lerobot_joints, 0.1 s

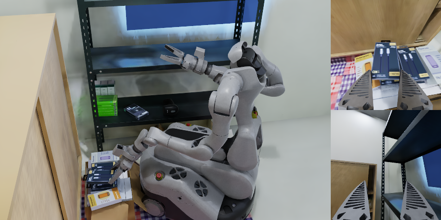R joints -118 -29 -7 -168 7 -6 -20, 415 -130 914, 92 18 34, 19 -98 0, 118. L joints 69 -2 0 -96 -27 53 39, 571 276 309, 56 24 -79, 38 -92 -1, 89. Camera -219 1467 1710, 30 -77 -56, -93 -37 0
{"right_j1.pos": -117.8, "right_j2.pos": -28.8, "right_j3.pos": -7.4, "right_j4.pos": -167.7, "right_j5.pos": 7.1, "right_j6.pos": -5.6, "right_j7.pos": -19.7, "right_grip.pos": 99, "left_j1.pos": 69.4, "left_j2.pos": -2.2, "left_j3.pos": -0.4, "left_j4.pos": -95.7, "left_j5.pos": -27.1, "left_j6.pos": 53.1, "left_j7.pos": 38.7, "left_grip.pos": 74}

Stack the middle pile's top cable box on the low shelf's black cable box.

{"right_j1.pos": -117.8, "right_j2.pos": -28.8, "right_j3.pos": -7.4, "right_j4.pos": -167.7, "right_j5.pos": 7.1, "right_j6.pos": -5.6, "right_j7.pos": -19.7, "right_grip.pos": 100, "left_j1.pos": 70.5, "left_j2.pos": -3.5, "left_j3.pos": 1.0, "left_j4.pos": -102.4, "left_j5.pos": -27.9, "left_j6.pos": 57.9, "left_j7.pos": 40.5, "left_grip.pos": 52}
